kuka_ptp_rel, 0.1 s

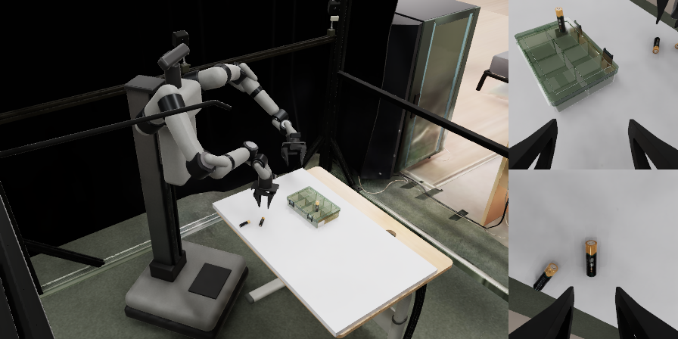R joints -47 22 -81 -106 -31 76 -72, 366 -31 83, 1 -14 -99, 100 6 0, 34. L joints -19 75 -45 -94 42 -22 -46, 415 245 126, 33 -81 -48, -92 -38 1, 59. Camera 839 -1451 1282, -28 78 -56, 94 34 0

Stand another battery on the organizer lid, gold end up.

R: PTP_REL {A1 1.42, A2 0.01, A3 0.41, A4 0.78, A5 -0.42, A6 -0.55, A7 1.05}
R: GRIP(34.4)
L: GRIP(60.5)
